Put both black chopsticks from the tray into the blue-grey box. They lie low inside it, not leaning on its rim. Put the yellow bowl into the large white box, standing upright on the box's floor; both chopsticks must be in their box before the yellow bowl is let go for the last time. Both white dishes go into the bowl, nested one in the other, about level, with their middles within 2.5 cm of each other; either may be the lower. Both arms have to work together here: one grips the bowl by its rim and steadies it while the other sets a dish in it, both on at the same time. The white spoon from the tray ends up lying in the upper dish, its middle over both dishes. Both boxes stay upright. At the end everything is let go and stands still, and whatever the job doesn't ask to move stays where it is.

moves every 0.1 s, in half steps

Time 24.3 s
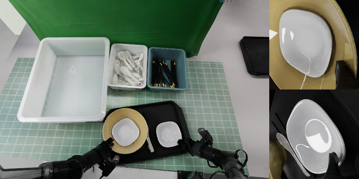C564 R560707272447577536564564457030 L475700269537583541443555439005

R493518511
R495514508
R498510506
R500506504
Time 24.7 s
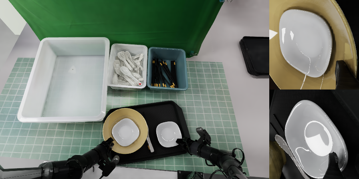C564 R560709273447577537564564457030 L475700269537583541443555439005

R502504502
R502504500
R502504500
hold
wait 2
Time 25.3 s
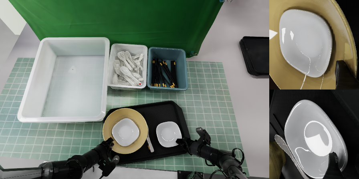C564 R560709273448577537564564458030 L475700269537583541443555439005

hold
hold
hold
hold
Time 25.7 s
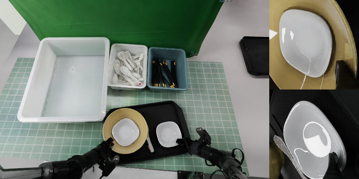C564 R560710273448577537565563457030 L475700269537583541443555439005

hold
R498500500500500500470
R498500500500500500470
R500500500500500500485
